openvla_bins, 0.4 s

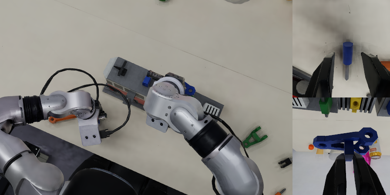R 72 -35 730, 28 -24 93, -90 -39 18, 9. L -146 63 931, 5 31 95, -99 16 0, 35. Camera 946, 0 -25 -97

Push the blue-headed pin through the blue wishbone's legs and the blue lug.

128 128 128 128 128 128 0 128 131 135 128 128 128 108
